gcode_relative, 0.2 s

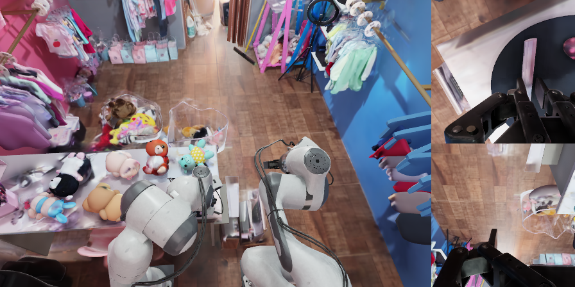R 345 -311 412, 48 0 -88, -1 100 0, 88. L 357 0 22, -1 1 -100, 40 92 0, 19. Camera -136 -31 1270, 57 -3 -82, -6 -100 0

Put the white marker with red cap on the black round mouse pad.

T2 G91 G1 X-0.8 Y0.2 Z-0.1 A0.2 B-0.1 C0.1 S35.1
